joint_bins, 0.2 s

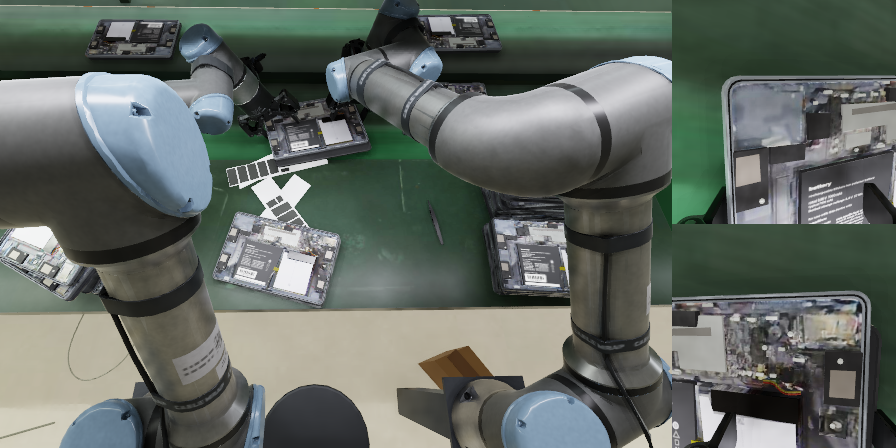R joints -67 -138 -70 -60 109 8, 727 -48 34, -10 31 -94, 24 -91 -33, 88. L joints -85 -125 -95 -46 66 -12, 684 120 43, 11 -39 -91, 25 -88 41, 88. Camera 79 4 767, 41 -2 -91, -2 -100 2

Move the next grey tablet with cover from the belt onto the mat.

128 132 120 134 128 131 255 128 129 127 127 127 131 255
